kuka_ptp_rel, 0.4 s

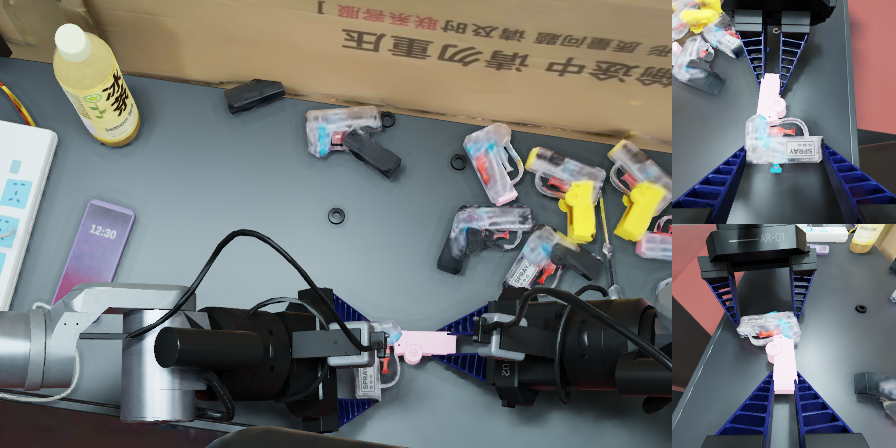R joints -56 -57 100 -75 7 -41 -47, 277 -112 21, -8 83 -54, 100 9 0, 22. L joints -42 46 -80 -107 37 24 87, 247 -35 22, 13 -71 -69, -98 -19 0, 83. Camera 144 -16 1139, 22 3 -98, 15 -99 0

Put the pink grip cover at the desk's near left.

R: PTP_REL {A1 -2.29, A2 -4.24, A3 0.74, A4 -5.08, A5 0.36, A6 0.68, A7 1.94}
R: GRIP(5.6)
L: PTP_REL {A1 -0.03, A2 0.09, A3 -0.10, A4 0.20, A5 0.18, A6 -0.09, A7 0.10}
L: GRIP(66.9)
